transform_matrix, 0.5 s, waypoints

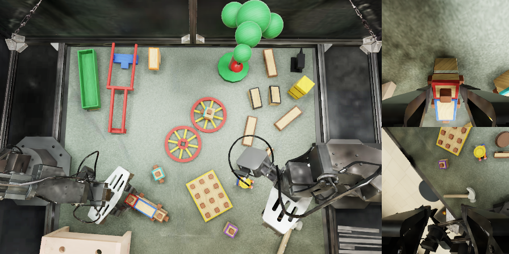R -79 -182 273, -43 5 -90, 72 -59 -38, 43. L -86 175 48, -17 -30 -94, 87 -49 -1, 33. Camera 14 -3 861, 15 1 -99, 1 -100 0
right matrix: 0.550 0.716 -0.430 -0.079 0.807 -0.587 0.054 -0.182 -0.214 -0.377 -0.901 0.273; gripper: 0.043
left matrix: 0.462 0.870 -0.175 -0.086 0.817 -0.494 -0.298 0.175 -0.346 -0.005 -0.938 0.048; gripper: 0.033

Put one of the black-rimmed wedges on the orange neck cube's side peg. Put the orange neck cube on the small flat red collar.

right matrix: 0.550 0.715 -0.431 -0.076 0.807 -0.588 0.055 -0.183 -0.214 -0.378 -0.901 0.273
left matrix: 0.452 0.876 -0.167 -0.084 0.826 -0.482 -0.292 0.177 -0.337 -0.006 -0.942 0.047; gripper: 0.055
